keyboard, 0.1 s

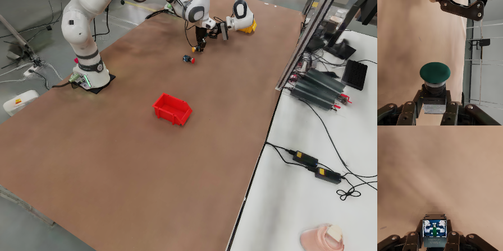R 136 835 1304, 7 100 2, 33 -1 -94, 34. L 164 809 1474, -93 37 8, -37 -93 7, 36. Camera 865, 5 80 60, 100 -6 0

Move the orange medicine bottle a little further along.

R> d1 r7 e4 l2 x34 L> x36
